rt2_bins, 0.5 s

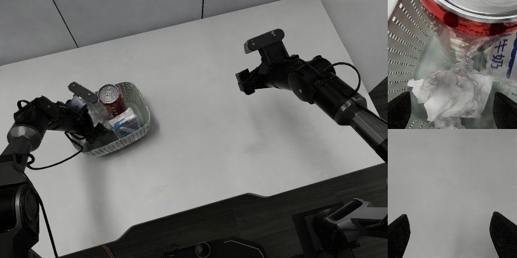R 374 -203 221, 58 16 -80, 26 -97 -1, 73. L 397 213 75, 20 -29 -93, -80 -60 2, 76. Camera 20 31 933, 33 -8 -94, -24 -97 0

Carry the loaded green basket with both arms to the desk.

0 137 209 109 141 155 127 116 117 150 172 94 159 208 75
